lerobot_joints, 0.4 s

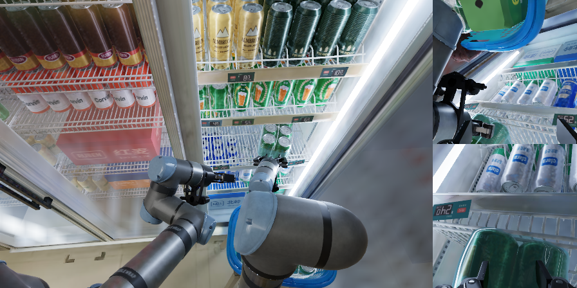R joints 79 -65 128 -209 -103 170, 631 -255 47, 75 -36 -55, 26 93 -26, 53. L joints 60 -90 128 -164 -113 156, 476 -34 124, 27 -61 -74, 32 78 -53, 87. Camera 73 2 890, 60 0 -80, -1 -100 0
{"right_j1.pos": 79.4, "right_j2.pos": -65.1, "right_j3.pos": 128.2, "right_j4.pos": -208.9, "right_j5.pos": -102.6, "right_j6.pos": 169.7, "right_grip.pos": 60, "left_j1.pos": 59.9, "left_j2.pos": -90.2, "left_j3.pos": 127.7, "left_j4.pos": -164.0, "left_j5.pos": -113.0, "left_j6.pos": 155.7, "left_grip.pos": 100}

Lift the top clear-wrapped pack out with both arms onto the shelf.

{"right_j1.pos": 78.9, "right_j2.pos": -60.8, "right_j3.pos": 119.4, "right_j4.pos": -204.3, "right_j5.pos": -103.0, "right_j6.pos": 170.0, "right_grip.pos": 60, "left_j1.pos": 60.2, "left_j2.pos": -92.5, "left_j3.pos": 127.1, "left_j4.pos": -156.3, "left_j5.pos": -114.1, "left_j6.pos": 160.9, "left_grip.pos": 100}
